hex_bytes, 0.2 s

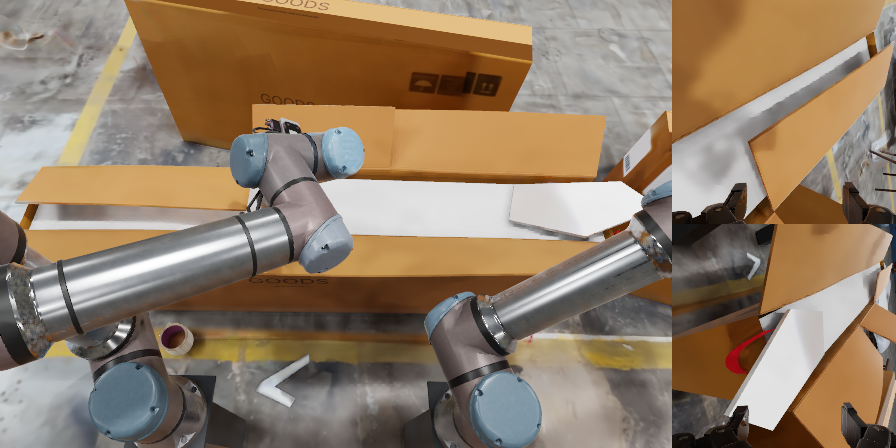R 786 724 512, -74 60 30, -54 -80 26, 75. L -170 705 522, -60 72 36, -65 -70 31, 77. Camera 1567, 1 86 51, 100 -1 0

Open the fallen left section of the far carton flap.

7EC7428B17B97D88542407F27D18997EE7F38271E6
